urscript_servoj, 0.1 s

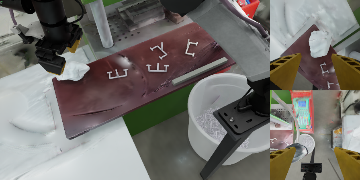R joints -12 76 98 -84 -7 -11, 272 -241 389, 49 2 -87, 1 -100 -1, 94. L joints 50 135 125 -67 0 -1, 331 590 162, 14 17 -98, 77 -64 0, 73. Camera -112 535 520, 57 -16 -81, -41 -90 -11
servoj([-0.2165, 1.3251, 1.7089, -1.4612, -0.1138, -0.1956]) # right
rq_move(0) # right
servoj([0.8643, 2.3538, 2.1735, -1.1702, 0.0021, -0.0145]) # left
rq_move(57) # left

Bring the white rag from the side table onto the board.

servoj([0.8582, 2.3773, 2.1885, -1.1679, -0.0010, -0.0277]) # left
rq_move(58) # left
